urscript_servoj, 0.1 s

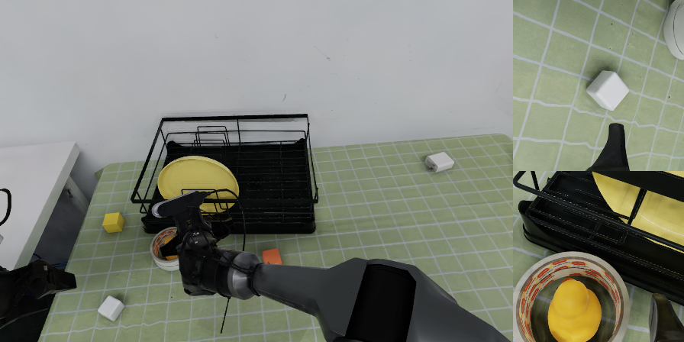R joints 62 149 -117 -58 39 79, 396 188 87, 70 25 -67, 36 -93 2, 21. L joints 49 90 -41 -42 54 50, 241 394 156, 37 -36 -86, 31 -82 48, 61. Camera 25 38 651, 68 3 -73, -2 -100 -6
servoj([1.0869, 2.5920, -2.0464, -1.0066, 0.6839, 1.3858]) # right
rq_move(201) # right
servoj([0.8516, 1.5781, -0.7103, -0.7364, 0.9411, 0.8711]) # left
rq_move(98) # left

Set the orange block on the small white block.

servoj([1.0688, 2.4226, -1.7856, -1.1201, 0.6426, 1.5479]) # right
rq_move(202) # right
servoj([0.7456, 1.5887, -0.7306, -0.6498, 0.9100, 0.9259]) # left
rq_move(101) # left
